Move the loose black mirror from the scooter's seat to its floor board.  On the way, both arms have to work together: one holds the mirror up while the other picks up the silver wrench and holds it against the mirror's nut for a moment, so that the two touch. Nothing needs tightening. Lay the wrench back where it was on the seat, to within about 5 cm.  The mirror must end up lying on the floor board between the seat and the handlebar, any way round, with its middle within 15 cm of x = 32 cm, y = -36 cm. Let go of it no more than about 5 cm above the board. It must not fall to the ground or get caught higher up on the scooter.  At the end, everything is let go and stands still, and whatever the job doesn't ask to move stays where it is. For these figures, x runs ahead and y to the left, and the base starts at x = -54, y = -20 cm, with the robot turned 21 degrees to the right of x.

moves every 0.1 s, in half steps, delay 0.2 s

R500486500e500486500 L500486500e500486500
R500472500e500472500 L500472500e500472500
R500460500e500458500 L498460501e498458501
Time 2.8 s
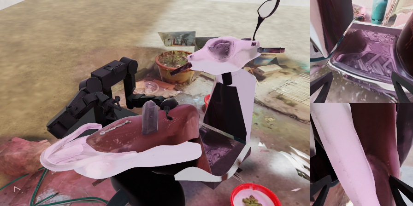C535 R447752585576535445526406477099e346764580 L546820679578532446443497418100e457836755

R500448500e500448500 L500448500e498448501
R501440502e500438500 L500440500e500438500
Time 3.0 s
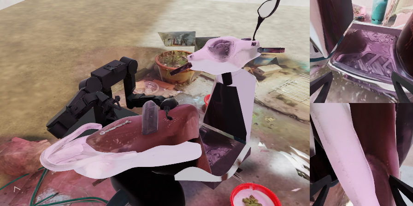C535 R447751585576535445526406477099e346763580 L546819679578532446443497418100e457835755

R501432502e500430500 L500432500e500432500
R501426502e500426500 L500424500e498424501
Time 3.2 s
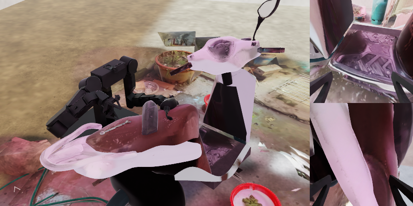C535 R447750585576535445526406477099e346761580 L546818679577533446443497418100e457833755

R499424498e497422502 L502412499e498416501
R499424496e496422505 L502408499e497408502
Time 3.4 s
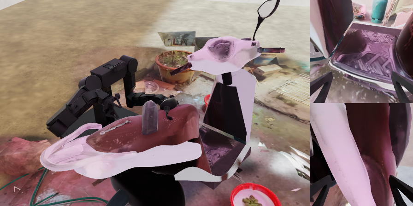C535 R447747586576534446526406477099e346758580 L546816680577534446443497418100e458832755

R500424493e496424508 L502410499e492400503
R499422491e496424508 L502412499e489392505
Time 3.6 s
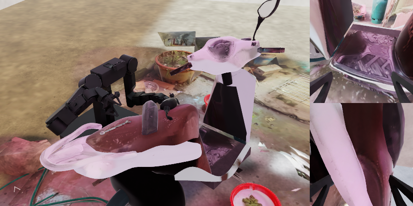C535 R447743586577534446526406477099e346755579 L546813680577534446444497417100e458830754

R499424491e495424511 L502412499e486384508
R500424493e494424512 L502410499e483376510
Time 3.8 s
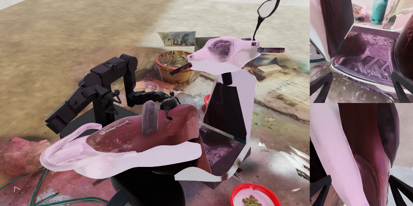C535 R447739586577534446526406477099e346750579 L546808679577534446444497417100e459828753

R500424493e495424514 L501410502e478368514
R500436493e493440515 L501426502e475374516
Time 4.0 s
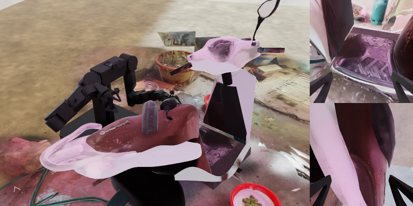C535 R447736586577534446526406477099e346747578 L546806679577534446444497417100e460827753

R499452491e495456516 L503440500e470380517
R498448494e495452516 L501440502e468374518
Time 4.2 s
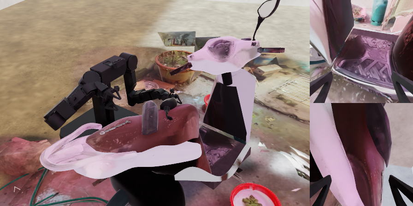C535 R447733586577534446526406478099e346745578 L546802679577533446444497417100e461826753

R499450496e496454515 L501448502e470380517
R499450496e496460515 L501454502e468386518
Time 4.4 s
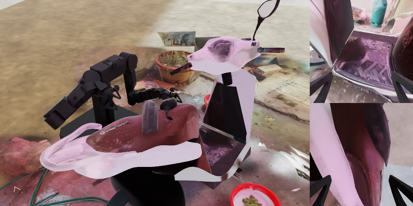C535 R447733586576535445527406477099e346743578 L546800679578532446444497417100e461824753

R500458497e496466515 L501460502e468392518
R500460497e498466514 L501466502e470398517
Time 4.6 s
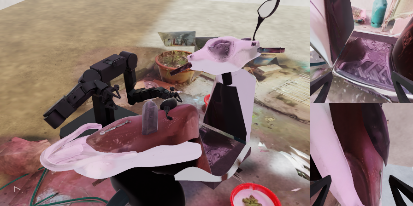C535 R447732585576535445526406477099e346742579 L546798679578532446444497417100e461823753

R502462503e499470513 L500474503e470404517
R502462503e500470510 L498478504e472410516
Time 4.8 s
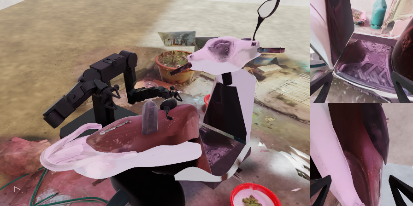C535 R447731584575535444526406476099e346742579 L547797679578531446444497417100e460821753

R502464503e498468511 L500474503e477416512
R501466504e497468510 L501468502e480422510
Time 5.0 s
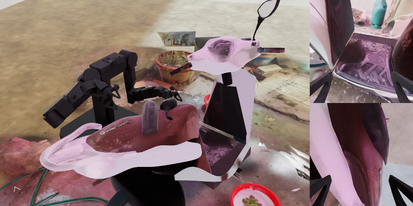C535 R447731584575535444526406476099e346742579 L546798679578532446444497417100e460820753

R499466506e497470510 L501466502e483428507
R500466503e499470508 L501466502e485434506
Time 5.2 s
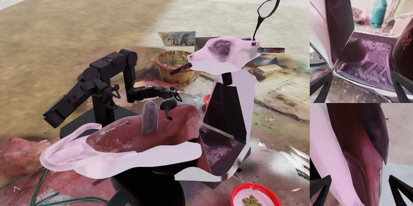C535 R447731584575535445526406476099e346742579 L546798679578532446444497417100e459818754

R501466502e497468507 L500468503e486440505
R500466500e497468507 L500468500e490446503
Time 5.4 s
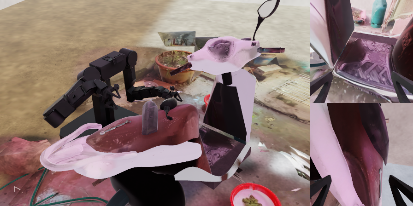C535 R447731585576535445526406476099e346742579 L546798679578532446443497418100e459817754

R498466501e498468504 L500468500e491452501
R500466500e498468504 L499468498e494458499
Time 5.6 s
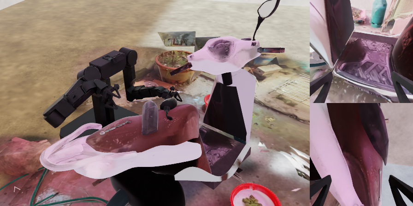C535 R447731585576535445526406476099e346742580 L546798679578532446443497418100e458815755

R499468498e498470501 L499468498e494464499
R499476498e498474501 L499472498e496470498
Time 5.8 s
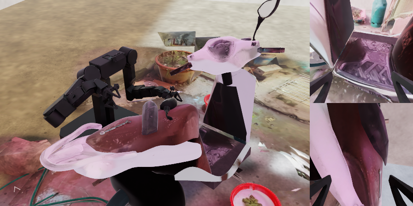C535 R447729585576535445526406476099e346741580 L546797679577533446443498418100e458813755

R499482498e498482501 L499478498e496476498
R499488498 L499484498e496482498
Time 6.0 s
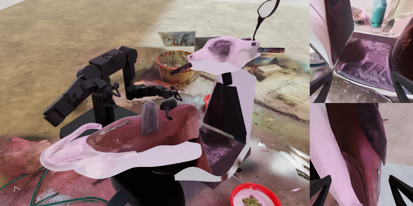C535 R447728585576535445526406476099e346739580 L546796679577533446443498418100e458812755

R500492497 L499490498
L499494498
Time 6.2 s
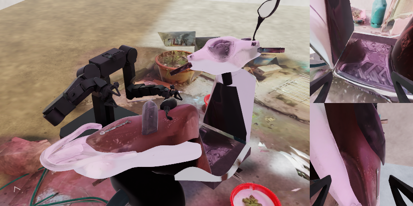C535 R447727585576535445526406476099e346739580 L546795679577533446443498418100e458811755

L499496498
L499496498
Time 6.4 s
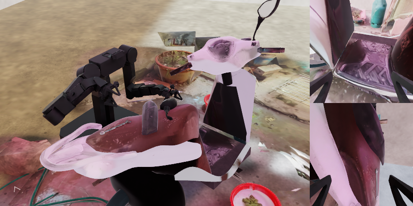C535 R447726585576535445526406476099e346738580 L546795679577533446443498418100e458811755

hold
hold
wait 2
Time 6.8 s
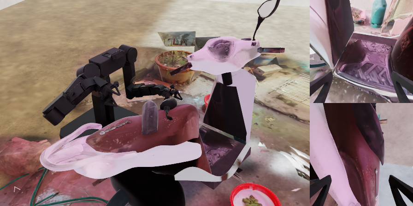C535 R447727585576535445526406476099e346738580 L546795679577533446443498418100e458811755

hold
R507492503505498504500 L480474502501510502492
R513486508512494506500 L461452508504522502492
R516474505512494506500e514450485 L459428518504524495500
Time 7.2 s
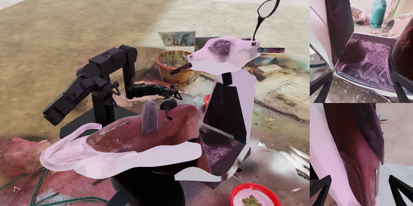C535 R447727586576537446527407475099e347737579 L544795678575535444441496419096e458810756

R515476497513496508493e514450485 L466422527504522492492
R510476497513496511493 L459424522504526495492
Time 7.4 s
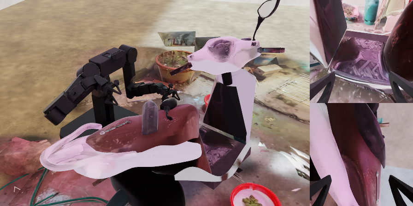C535 R450725588578540451530409472099e349734578 L540790679569536437434497425091e459809759

R511474495513498508500 L461426521505524494495
R516474498514496505500e522466486 L462426523505522494492
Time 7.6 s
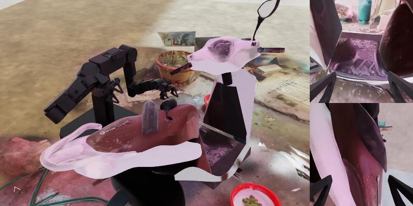C535 R450723589577546455534411469092e351731576 L535784680562538431426496432082e462808764

R520476503515494507500e521462488 L459424518504524495492
R514476499514496509500 L462422520504524492500
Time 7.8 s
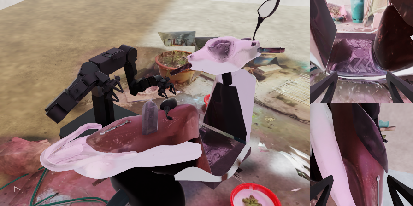C535 R452721590577549459537413466092e353729575 L530780682555540427421497439079e466806769

R515474497513496508493 L466418515504524492492
R521476502515494507493e525468490 L465418513507524493492
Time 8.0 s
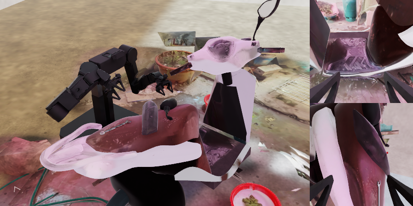C535 R453719590576553462541416463092e356726573 L525774684547542423416497447074e470804772

R520474503515496507500e517460493 L467418509506524491500
R514474499514498509500 L469418508507522490495
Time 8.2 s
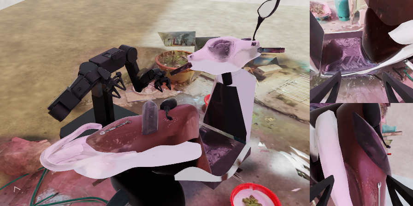C535 R455717592576557468544419461085e359723572 L521768684539545420411497455065e476801774

R516476498516496508500 L469420505509522491495e611424531
R520476503516494505500e519466496 L468420501507524490500e615410535
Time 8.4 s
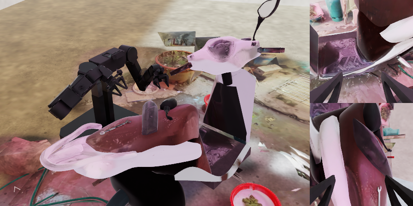C535 R456715593574562473548424457085e362720571 L517760685531547417407498464061e486796776

R518474502515496507493e512458499 L467430502517524485495
R513472501514496509493 L468426493515524489495
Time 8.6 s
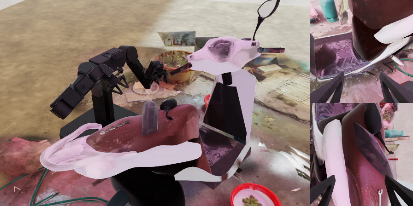C535 R459713594573565479552427456083e364717571 L514753686525550417404501471059e496788778

R513476498515496507500 L470426489512524489500e605402488
R520476503515494507500 L480428492515520487500e613358512
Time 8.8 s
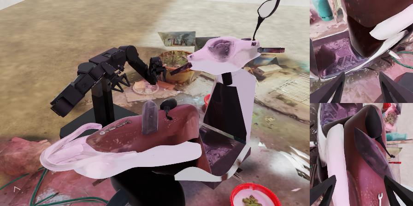C535 R459711595572567482554430454078e366715570 L511749685519553418402502479054e504782777

R518474504516494508500e516454501 L478434494522520486500
R520472503515496507500e508448504 L483436490517516485500
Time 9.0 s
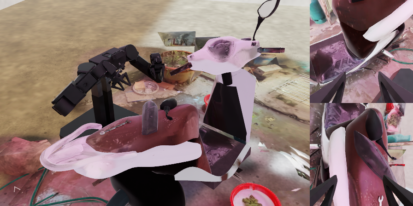C535 R461709596570571489558435452078e369712570 L508741683513558420401506488054e517768776

R512472496514498509493 L485438483517516490500e567356491
R517474500517496510493 L491438484525518490500e559338492
